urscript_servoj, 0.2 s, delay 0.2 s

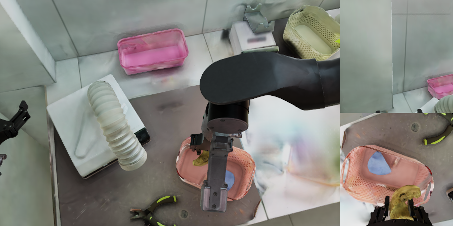R joints 114 28 -121 -114 16 5 64, 313 -72 120, 0 0 -100, 33 95 0, 34. L joints 5 13 -31 -125 -3 50 -45, 464 325 222, 92 -26 -28, -27 -96 2, 71. Camera 142 56 767, 40 -9 -91, -22 -98 0
servoj([1.9964, 0.4909, -2.1119, -1.9851, 0.2863, 0.0943, 1.1207]) # right
rq_move(132) # right
servoj([0.0817, 0.2256, -0.5421, -2.1797, -0.0610, 0.8695, -0.7888]) # left
rq_move(0) # left

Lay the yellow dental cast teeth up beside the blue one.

servoj([1.9290, 0.4602, -2.1635, -1.9637, 0.2104, 0.0818, 1.0513]) # right
rq_move(151) # right
